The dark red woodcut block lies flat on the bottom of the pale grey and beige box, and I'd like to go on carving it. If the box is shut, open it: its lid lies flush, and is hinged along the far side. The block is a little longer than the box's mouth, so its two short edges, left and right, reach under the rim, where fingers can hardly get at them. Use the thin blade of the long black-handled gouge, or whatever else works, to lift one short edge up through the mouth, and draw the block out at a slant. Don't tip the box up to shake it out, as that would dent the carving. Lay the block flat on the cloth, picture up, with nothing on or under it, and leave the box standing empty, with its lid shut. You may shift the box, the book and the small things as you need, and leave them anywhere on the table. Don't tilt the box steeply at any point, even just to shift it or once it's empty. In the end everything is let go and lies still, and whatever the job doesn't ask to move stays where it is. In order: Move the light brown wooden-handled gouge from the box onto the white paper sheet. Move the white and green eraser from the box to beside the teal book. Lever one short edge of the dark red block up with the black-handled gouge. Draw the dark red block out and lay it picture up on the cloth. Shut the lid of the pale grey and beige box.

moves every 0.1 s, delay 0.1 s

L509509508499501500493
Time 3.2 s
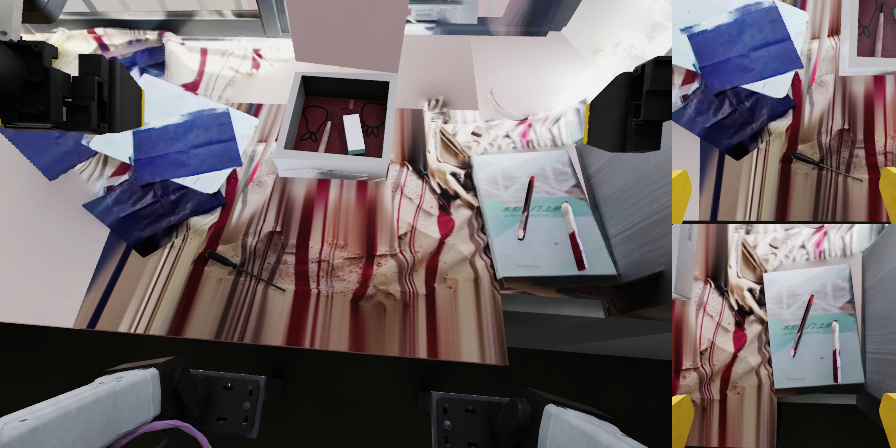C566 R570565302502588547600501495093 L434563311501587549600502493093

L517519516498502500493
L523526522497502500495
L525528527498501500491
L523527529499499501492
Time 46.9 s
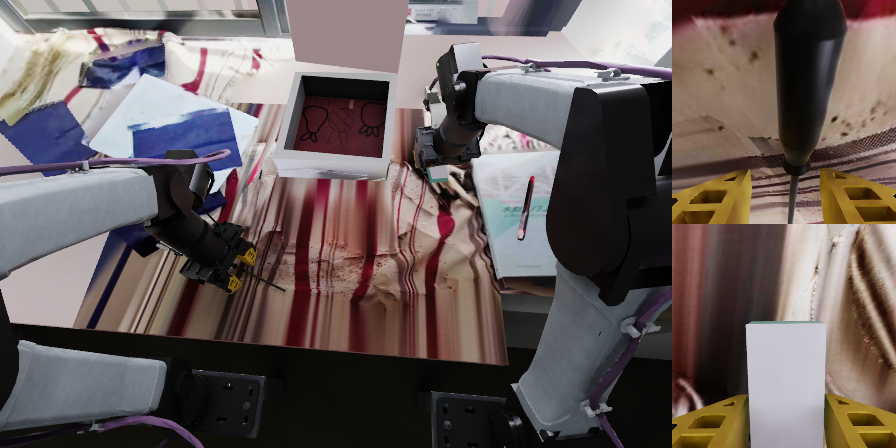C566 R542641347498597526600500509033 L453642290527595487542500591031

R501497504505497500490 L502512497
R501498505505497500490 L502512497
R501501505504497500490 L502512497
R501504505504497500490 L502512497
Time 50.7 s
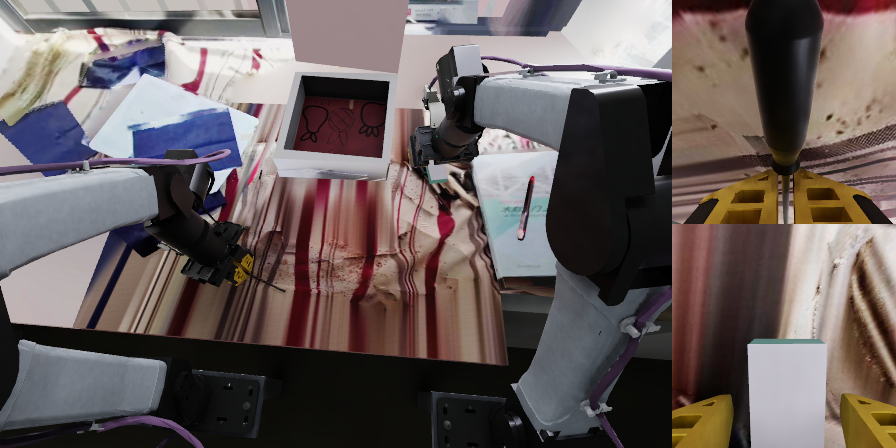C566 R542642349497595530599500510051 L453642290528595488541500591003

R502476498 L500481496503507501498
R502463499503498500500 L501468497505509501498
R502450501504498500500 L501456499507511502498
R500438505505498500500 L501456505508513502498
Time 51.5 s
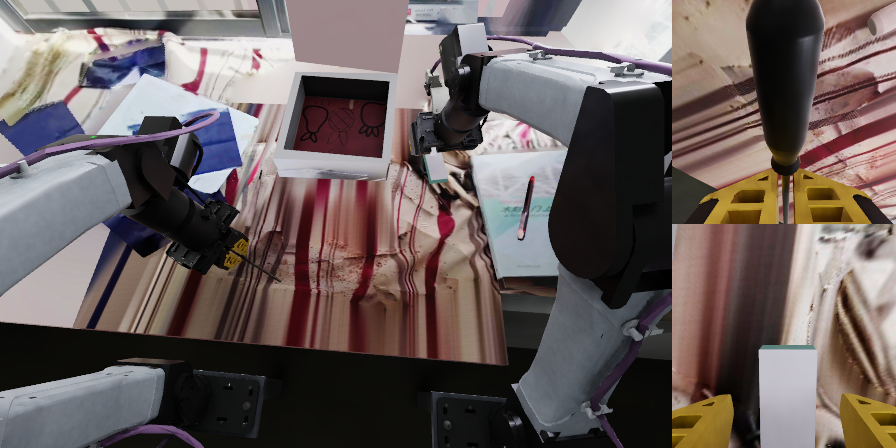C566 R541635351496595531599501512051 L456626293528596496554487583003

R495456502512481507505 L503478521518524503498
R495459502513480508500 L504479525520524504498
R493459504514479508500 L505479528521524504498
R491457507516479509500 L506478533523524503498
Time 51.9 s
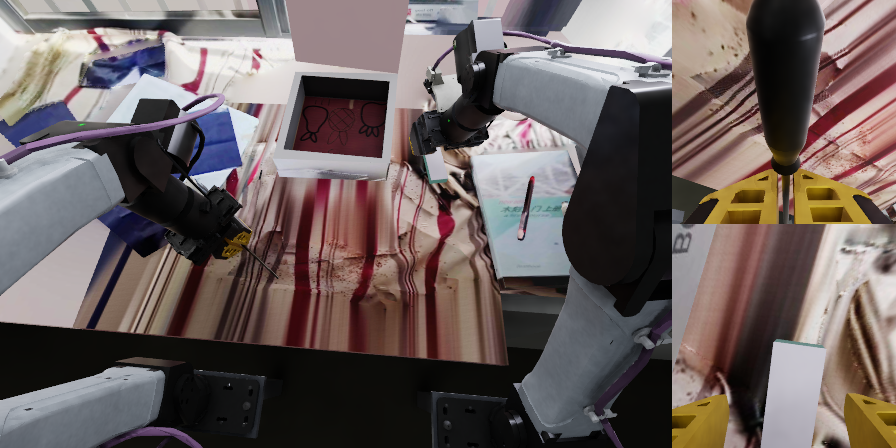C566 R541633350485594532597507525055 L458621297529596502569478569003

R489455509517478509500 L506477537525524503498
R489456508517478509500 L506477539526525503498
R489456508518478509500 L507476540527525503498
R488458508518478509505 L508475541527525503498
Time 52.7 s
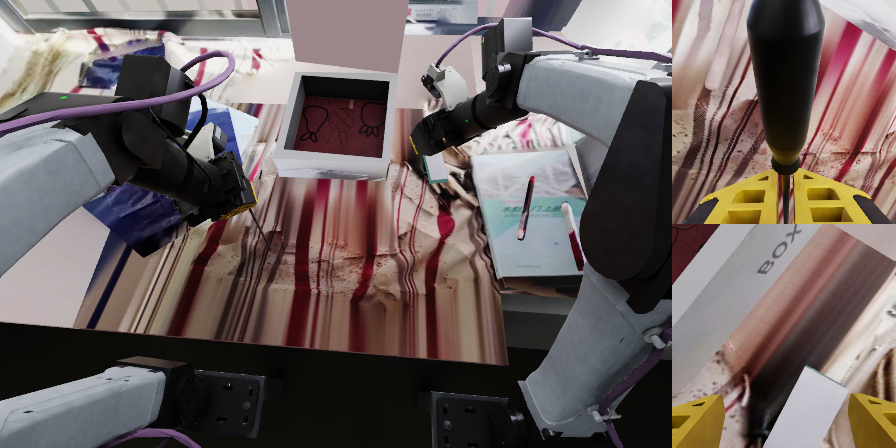C566 R537629353457583535579516559060 L461611311532592523590463524003

R488469509516478509500 L514477543526526500498
R488471508515478509500 L515477544526526500498
R488471507515478509500 L515477545527525500498
R489471506515478510505 L516475548527525499498
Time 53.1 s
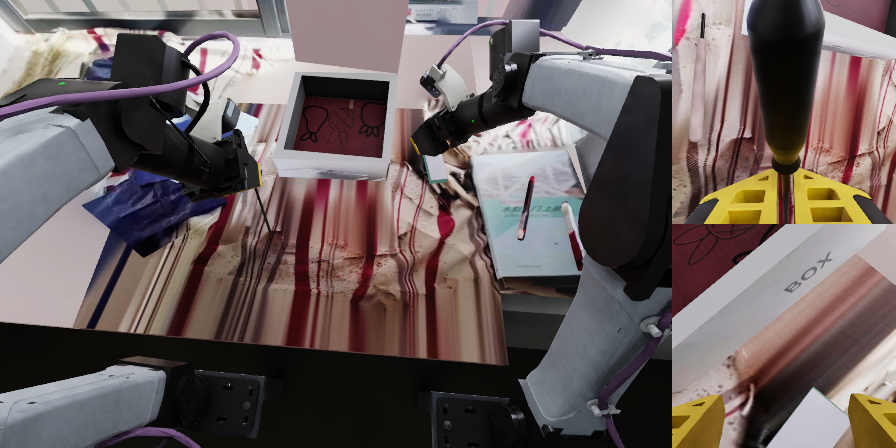C566 R535629355445577533566516573060 L465607319538587530592461497003

R489472503513478510505 L517473552528526499498
R487476502513476511505 L519471556528526499498
R484478502513475511500 L519472557529525499498
R482482501513474512500 L518473556529525499498
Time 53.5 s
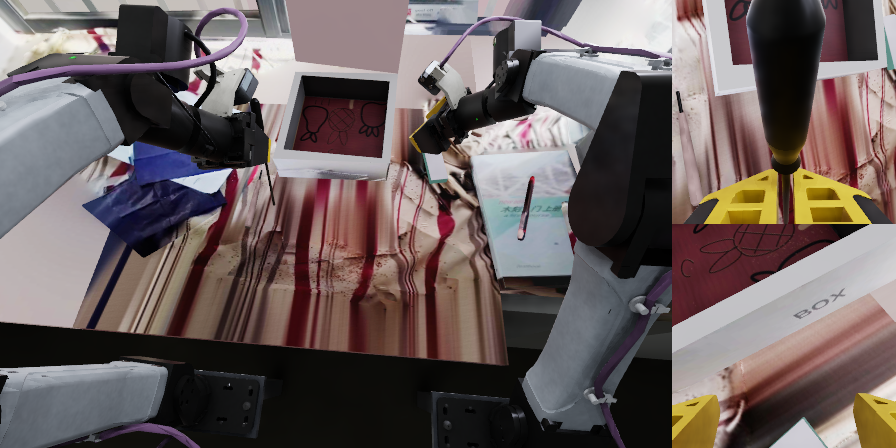C566 R534629358435570530553513584066 L469604328545582535589462474003

R481485499513474513500 L518474555528525499498
R482486498513474514500 L518473556528525499498
R482487497513474514500 L518473555529525499498
R485483496511477513500 L518473554529525498498
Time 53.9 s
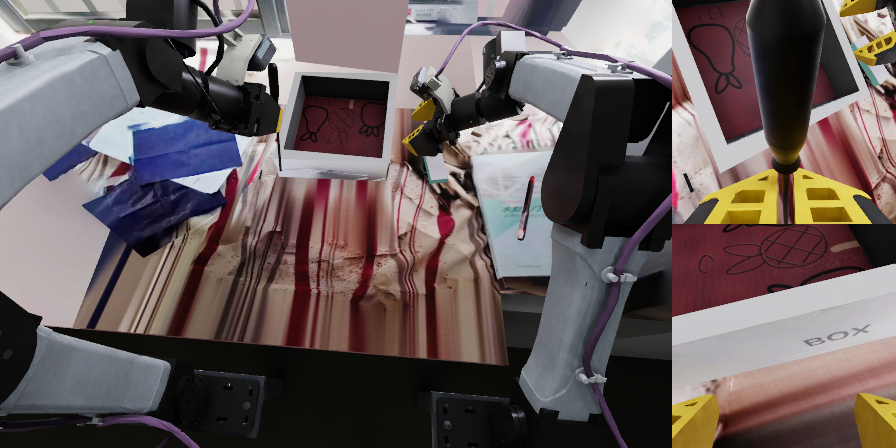C566 R529634361424561520531508595066 L473600341554575538580468450003

R488479493510481512500 L518474552529525498498
R491473490506487510500 L518474552528525498498
R493470490504492508500 L518475551528525499498
R495469492503495506500 L517479548528525499498
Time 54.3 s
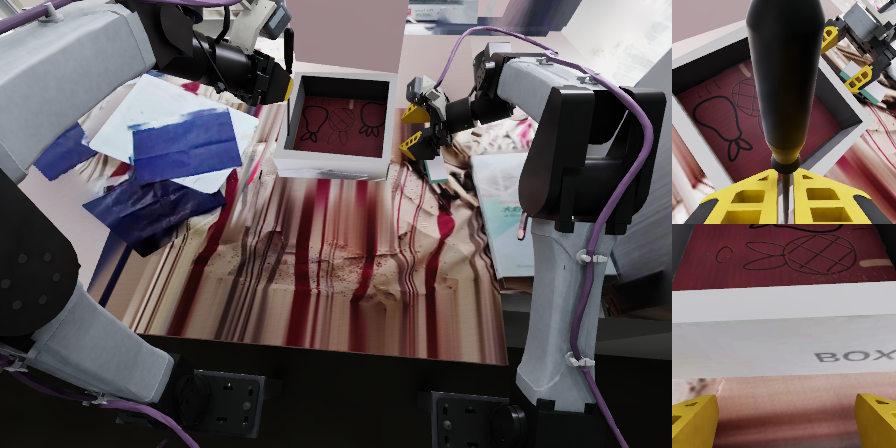C566 R527638361417555511515502599066 L478595354563567539567478429003

R496470495502497505500 L516485542526525499498
R497470496502498505500 L511490528520519499498
R497470496502498505500 L508501518518517499498
R497471496502498505500 L505507511516516499498
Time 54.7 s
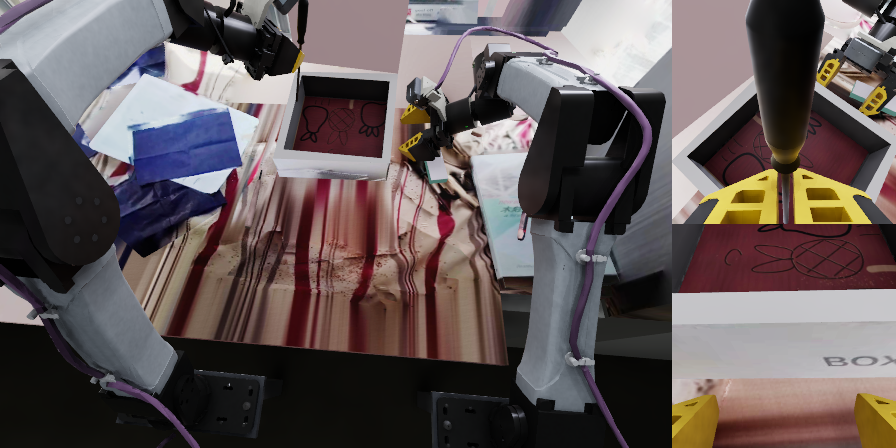C566 R526637360417554510513502599066 L482592365570560538552492415003

R497471496501498505500 L505510512516515498498
R497471496501498505500 L504512514515513498498
R497471496501499505500 L503511513514511498498
R497472496501499505500 L503509511513510498498
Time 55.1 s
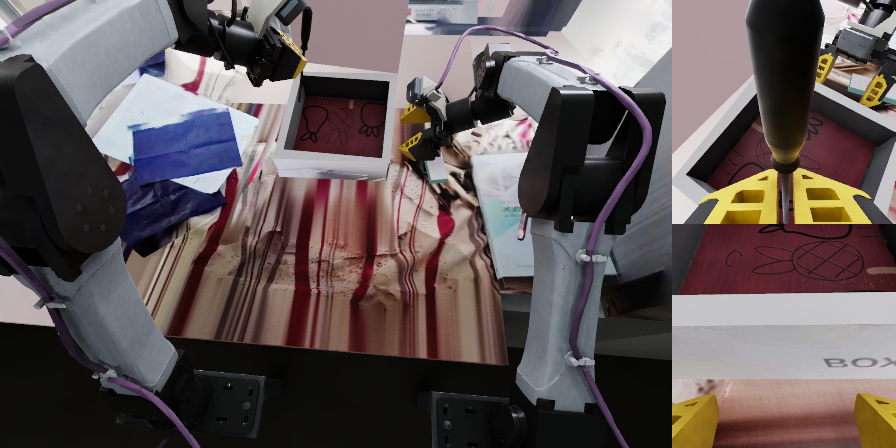C566 R526637360417554510513501599066 L483596365575557534542499409003

R497472496501499505500 L502510509512509498498
R497472496501499505500 L502513508511508498498
R497472496501499505500 L501515507510508499498
R497472496501499505500 L501514508509507499498
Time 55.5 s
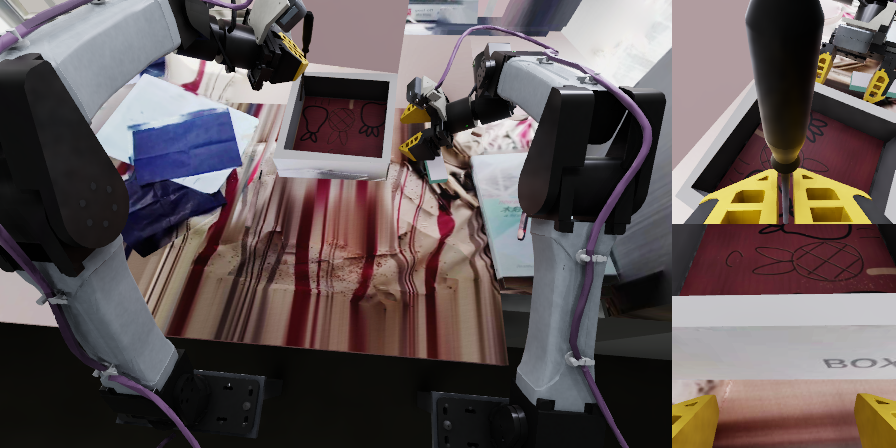C566 R526637360416554510513501599066 L483597366577555533537504407003

R497474496501499504500 L501511508508506498498
R499476498502499503500 L501508508507504498498
R500478500503499501500 L501507507506504498498
R501479501503499500500 L501506507506503498498
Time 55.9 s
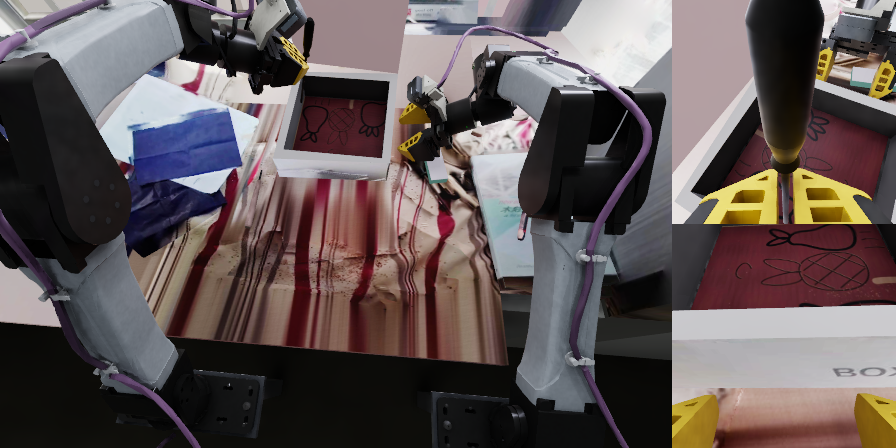C566 R525636359414551508512504599066 L483598366578554532534507406003

R501479502504500500500 L501506507505503498498
R501479503504500500500 L501506507505503498498
R501480503504500500500 L501506507505503498498
R501480503504500500500 L501506507505503499498
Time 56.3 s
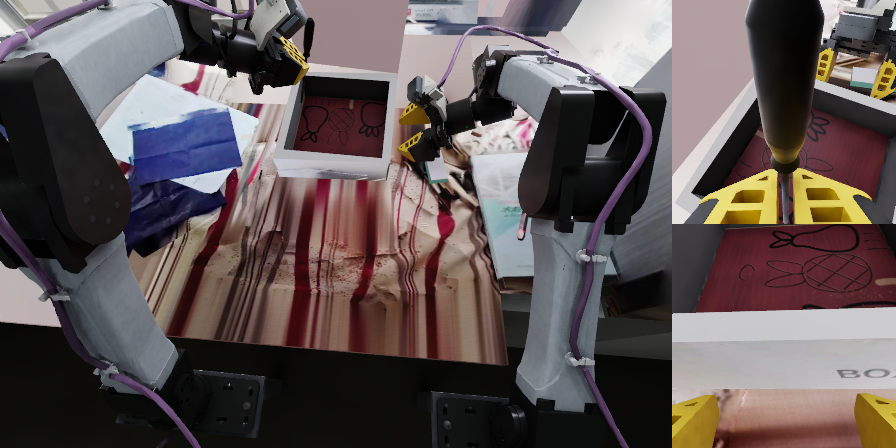C566 R525635359414551508512505599066 L483598366578554532534507406003

R501480503504500500500 L501506507505503499498
R501480503504500500500 L501506507505503499498
R501480503504500500500 L501506507505503498498
R501481503504500500500 L501506507505502498498
R501485503503500500500 L500505506504502499498
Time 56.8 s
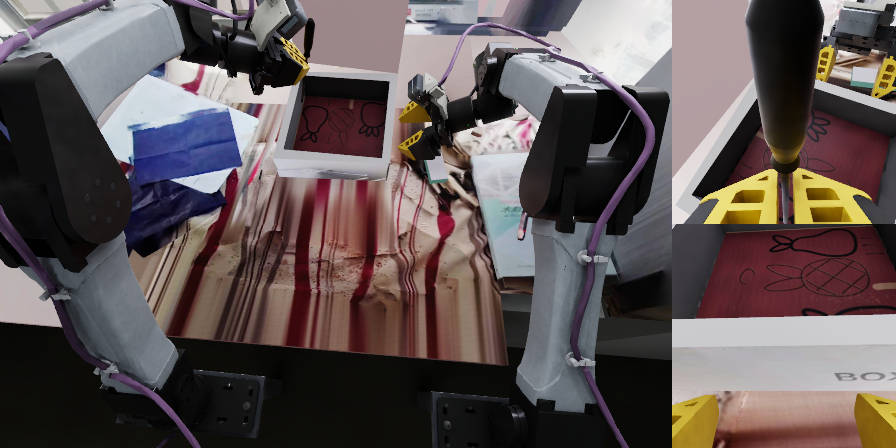C566 R525633359414551509512503599066 L483599366578553532533508406003

R501492502 L500504505504502499498
R500498501 L500503505503502499498
L500503505503502499498
L500503505503501499498
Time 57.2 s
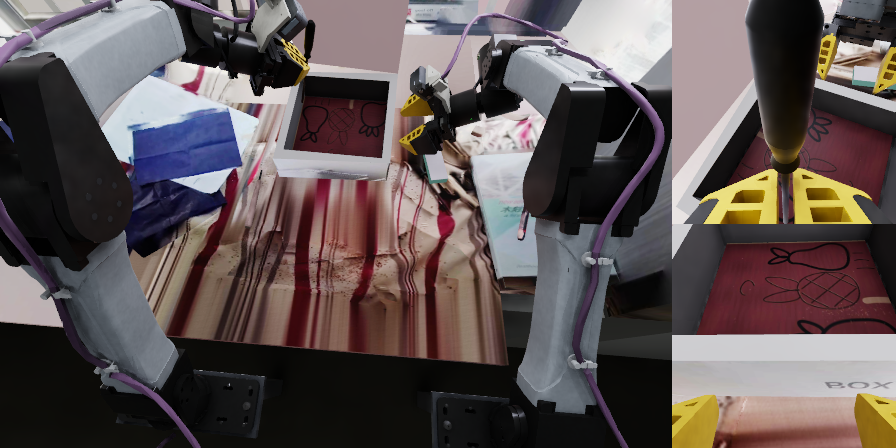C566 R526630359414550509512502599066 L483599366578553532533509406003

L500502505503501499498
L500501504503501499498
L500501504503501499498
L500501504503501499498
L500501504503501499498
L500501504503501499498
L500501504503501499498
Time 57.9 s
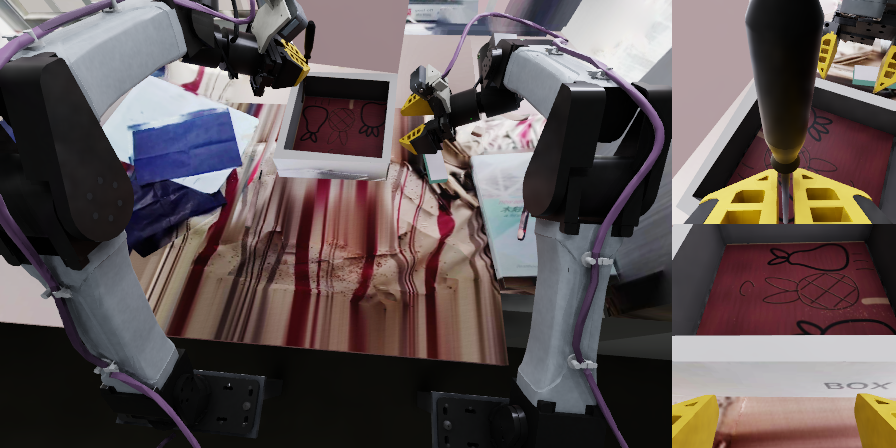C566 R526630359414550510512502599066 L483600367578553533533509406003

L500502503
L500503502
L501504501
L501504500
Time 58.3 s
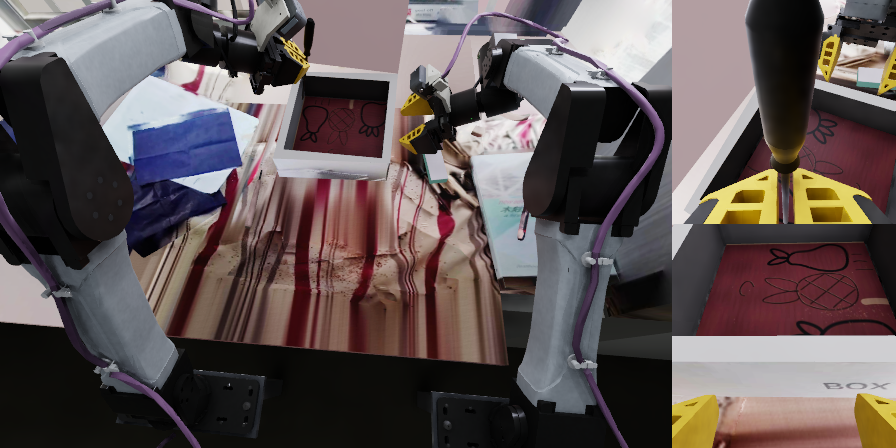C566 R526630359414550510512501599066 L483599368579552534533511406003

L500504500
L500504500
R498501501 L501517500500501503498
R497501502 L501530501500500506498
R495501503 L500541501499500509498
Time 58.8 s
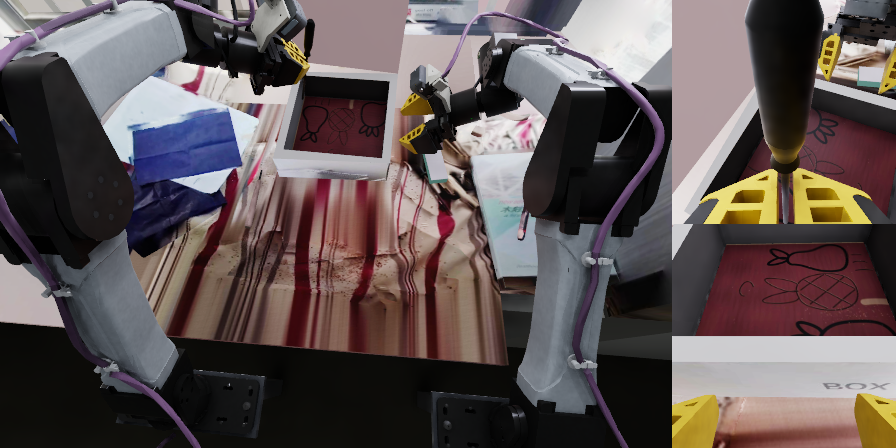C566 R526630360414550510512501599066 L483600368579552533532512406003

R493503503 L498547503500499512498
R494504501 L495540504501499512498
R496506501 L494532504503499511498
R496506500 L491522505503499509498
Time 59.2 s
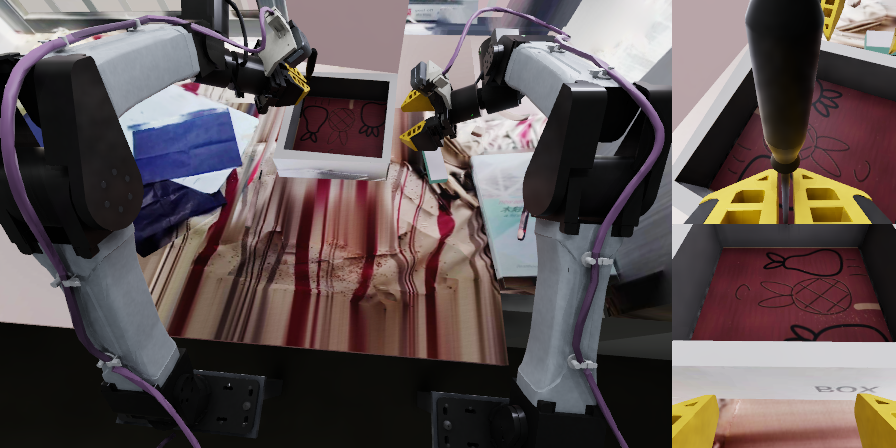C566 R526629361414550511512500599066 L482612368575558532532511406003

R496506500 L488518505503499507498
R496506500 L483515505502499505498
R496506500 L479514505501499503498
R496506500 L477514505500499502498
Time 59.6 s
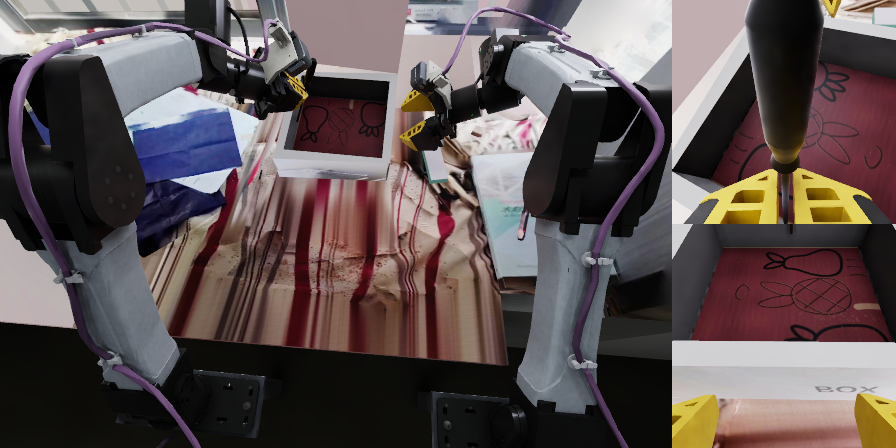C566 R526629361414550511512500599066 L479616368573560533530515406003

R496506500 L480514503499500500498
R496506500 L487511502
R497506500 L488511502499499499498
R498506501 L488511503499498498498
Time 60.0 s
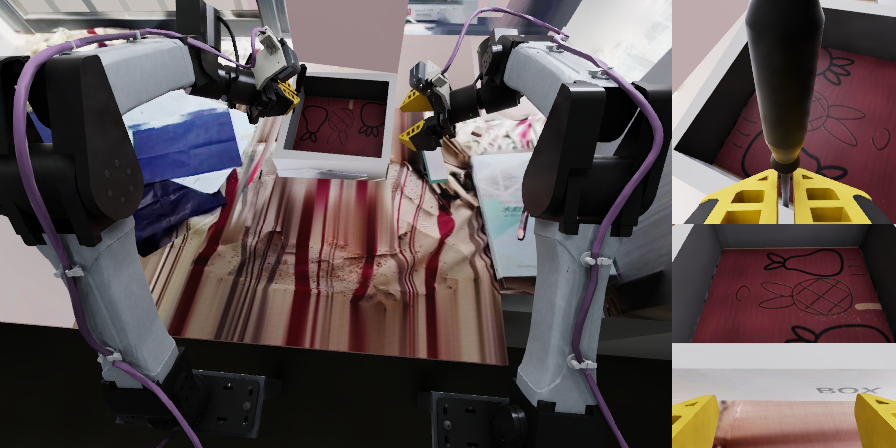C566 R525629360414550510512501599066 L476619369574558532530514406003

R499506501 L488513503499498498498
R500506501 L488515503498498498498
R501506501 L488517503498497498498
R500506501 L488517503498497498498
